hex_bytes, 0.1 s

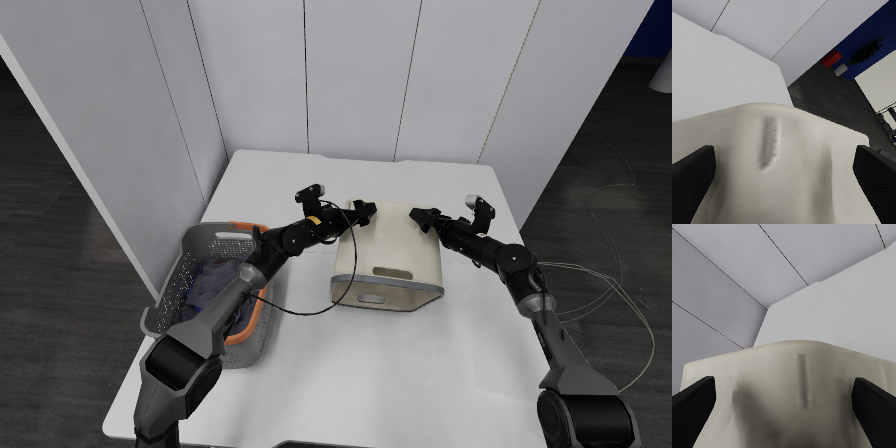R 231 567 573, -49 32 81, 72 67 17, 100. L 56 556 583, 64 32 70, 67 -67 -32, 100. Camera 938, 2 71 70, 100 -3 0

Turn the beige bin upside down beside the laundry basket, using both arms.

8148227FF7ED80C7FB0118217D37FF81380C80A002
